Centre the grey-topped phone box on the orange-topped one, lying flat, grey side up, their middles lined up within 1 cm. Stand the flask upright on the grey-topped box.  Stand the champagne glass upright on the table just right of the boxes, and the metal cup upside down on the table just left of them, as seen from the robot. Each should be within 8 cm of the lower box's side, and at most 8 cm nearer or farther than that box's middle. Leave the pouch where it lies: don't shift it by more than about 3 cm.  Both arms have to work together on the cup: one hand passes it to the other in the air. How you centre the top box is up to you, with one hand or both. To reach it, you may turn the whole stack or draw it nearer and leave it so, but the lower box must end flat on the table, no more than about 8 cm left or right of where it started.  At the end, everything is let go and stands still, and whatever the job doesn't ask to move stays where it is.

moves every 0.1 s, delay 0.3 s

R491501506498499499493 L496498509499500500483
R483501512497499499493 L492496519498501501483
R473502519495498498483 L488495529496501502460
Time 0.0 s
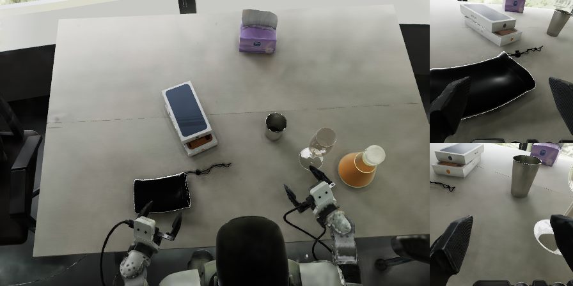C569 R552752324450520584584490553082e573740240 L465751304537522590593486465082e461735220

R469504521493498497486 L485496533494500502467
R470506519492498497492 L485497530493500502480
R470508518492498497485 L488500531491499503471
R469507520492498497486 L491501534489498504474
R469506521493498497492 L494502535489498505485
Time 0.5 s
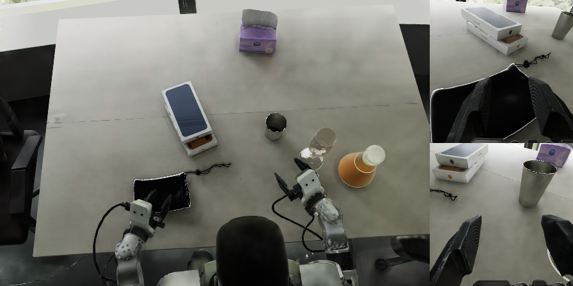C569 R542752333448526581583492556062e572742250 L461749316540526588592487463035e453737231

R469509520491498497484 L499507530487498506488
R469509521491498497485 L503510526486497507491
R470507521492498496492 L505509524487498507500
R470508521492498496485 L508512520487497508500
R468507522492498496485 L509513518487497509500
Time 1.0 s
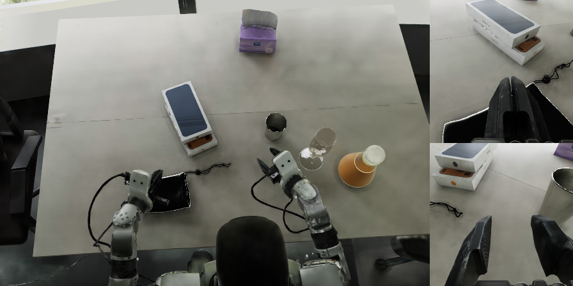C569 R527753342445534576580496559035e567743265 L461749331536542583593489465000e446737248

R469505522493498496492 L510511517488497508500
R473507519494499496488 L509511514488497507500
R477505517495499497489 L507508513490497506500
R481504515496499497495 L506507511491497506500
R484502513497499497500 L504505509493498505500
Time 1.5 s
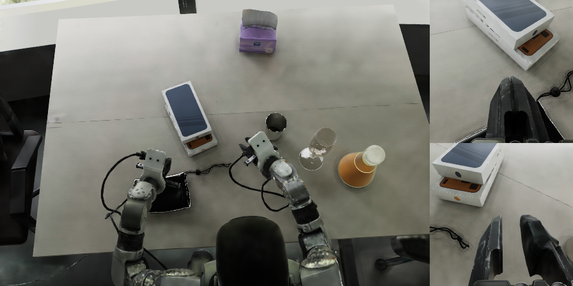C569 R515755351444543571578499562017e559741279 L467752339529558576595493469000e447735262

R486499511498499498500 L502503508495498504500
R491497507 L499500506498498503500
R492496506500499499493 L499498507499499503500
R491495507501499499493 L499496508500499503500
R490494508 L500496508499499503500
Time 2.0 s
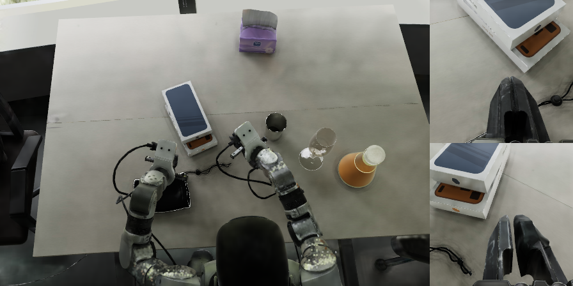C569 R508758356445550567578501563007e552737286 L471756342524569569596495471000e451734272

R490494508501498499500 L499497508499498503500
R490494508 L499497508499498503500
R490494507 L499497508500498503500
R492494505 L497496507501499503500e498493506
R495493504 L496494506501499503500e496493504
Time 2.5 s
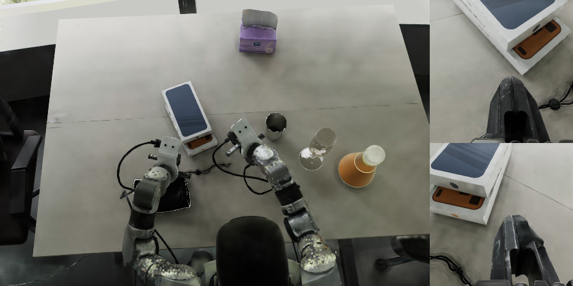C569 R506758359446552566578501563000e550735288 L472757344523571566596496471000e452734274

R495492503 L497493505
R495491503 L500492505
R495491503 L498492505
R495491503 L497492506503499501500
R495491503 L497492506503499501500
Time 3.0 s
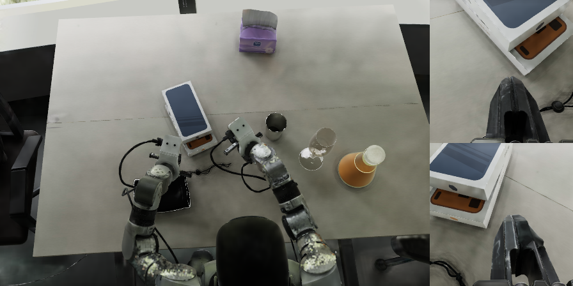C569 R505759359446553565578502563000e549734289 L472758344521573565596498472000e452733276

R496492503 L497492506
R497494502 L497492505
R498497501 L498492505
R499497501 L498492505
R499497501 L498492505
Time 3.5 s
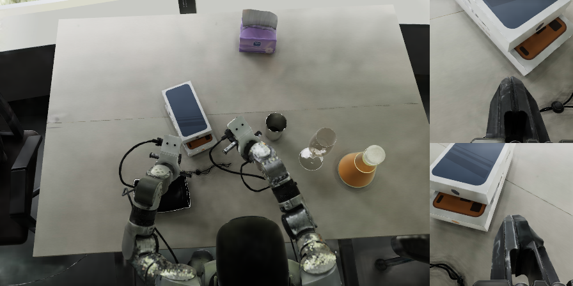C569 R504757359445552566577501563000e549734290 L472758344520573565596498472000e452733276

R499497501 L498492505
R499497501 L498492505
R499497501 L498493505
R499497501 L498493505
R499498501 L498492505
L498493505
L498493505
L498493505
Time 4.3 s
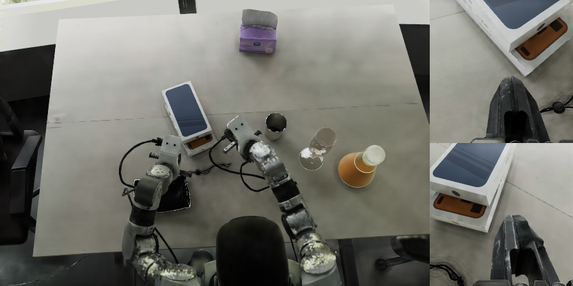C569 R504757360445551566577500564000e548734290 L472758344520573565596499472000e452733276

R496507500 L498492505
R492515500 L497491506
R488522500499499500500 L500501510
R487526500 L502511514502498500500
R486519498 L507512518503498501500
R486511496 L509509519503498502500
R486504494 L510501518503499502500
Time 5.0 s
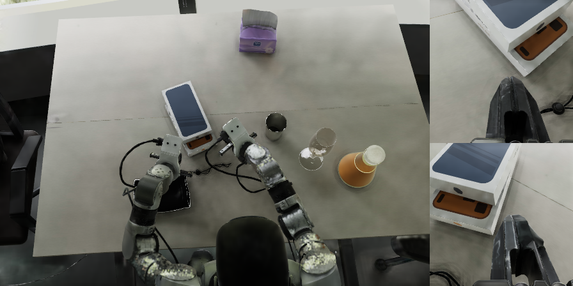C569 R500763360444552565576501565000e546734289 L473761345521573565596497472000e453733276

R487501494 L512496516503499502500
R487501493 L512492512503501500500
R487501492499497501500 L510490510503502499500
R492501486498499502500 L516489505504506498500
R497501480498502502500 L520489501504509498500
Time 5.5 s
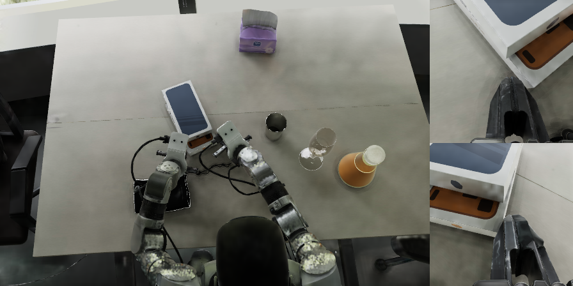C569 R498765360449552569579497561000e544735288 L475766349515574565597501477000e456734278

R501500476498504502500 L524488498504512497500
R501500476498504502500 L525488497504513497500
R501499477498504502500 L525488496504513496500
R501500477498505502500 L526487496504513496500
R501500477498505502500 L526487496504513496500
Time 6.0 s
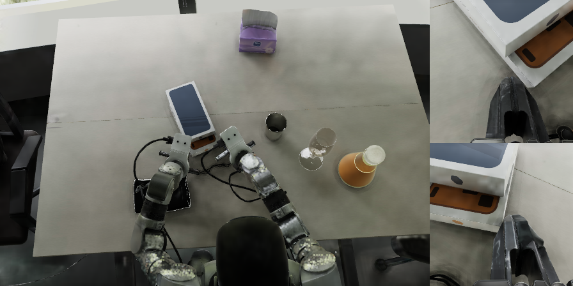C569 R502765356455551573584496554000e545739283 L478766347519575564595502470000e456734278

R501500477498505503500 L526487497503513496500
R496500483498501502500 L522488500503510496500
R495499491 L513489503503505498500
R499501497 L503490506504501500500
R499502497 L502490506504501500500
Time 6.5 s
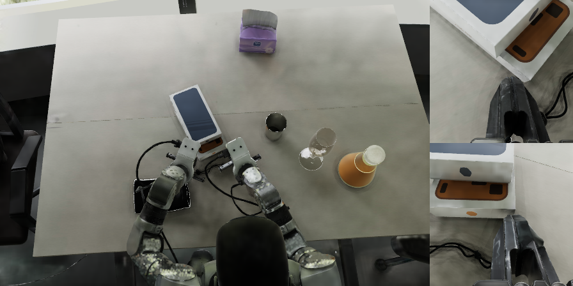C569 R504765348460551576588500547000e545743276 L486765343532574560589498455000e455734277

R509502499 L492491504503501500500
R519502502 L481491501503500500500
R519500502 L479489501
R513499499 L485485503503500499500
R508492498 L491477505504500499500
